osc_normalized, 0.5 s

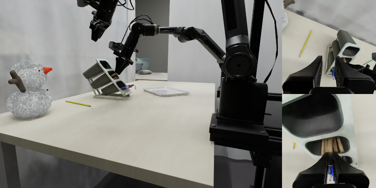R 506 6 136, 34 27 -90, -2 -95 -30, 8. L 490 187 281, 62 -29 -73, 13 -88 46, 24. Camera 43 771 181, 40 -90 -18, -91 -40 0

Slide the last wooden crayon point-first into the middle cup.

[-0.004, -0.002, -0.007, -0.006, -0.010, 0.016, 0.53, 0.000, 0.000, 0.000, 0.000, 0.000, 0.000, 0.53]
